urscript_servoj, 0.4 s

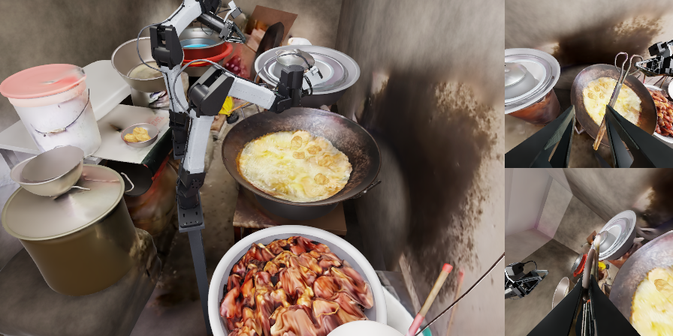R joints 20 107 76 29 -48 53, 450 101 432, 38 93 -3, 53 -24 -81, 7. L joints 52 85 101 -73 55 45, 299 352 504, 83 -26 -49, -24 -97 11, 43. Camera 33 -1008 948, 17 76 -63, 98 -22 0
servoj([0.3422, 1.8625, 1.3205, 0.5049, -0.8410, 0.9199]) # right
rq_move(237) # right
servoj([0.9008, 1.4885, 1.7563, -1.2702, 0.9526, 0.7818]) # left
rq_move(143) # left

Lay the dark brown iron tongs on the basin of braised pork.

servoj([0.2343, 1.7281, 1.2385, 0.5121, -0.7605, 0.9853]) # right
rq_move(255) # right
rq_move(142) # left
